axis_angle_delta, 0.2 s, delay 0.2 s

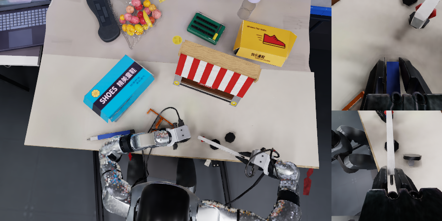R 196 -260 65, 18 74 -65, 97 -25 -2, 12. L 247 -59 10, 28 -71 -64, -93 -37 1, 24. Camera 154 24 919, 19 3 -98, 17 -99 1

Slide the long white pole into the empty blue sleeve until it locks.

right position: 0.0 0.0 0.0; gripper: 0.0
left position: -0.1 0.0 -0.1; rotation: -0.11 0.28 -0.95 0.4; gripper: 0.4
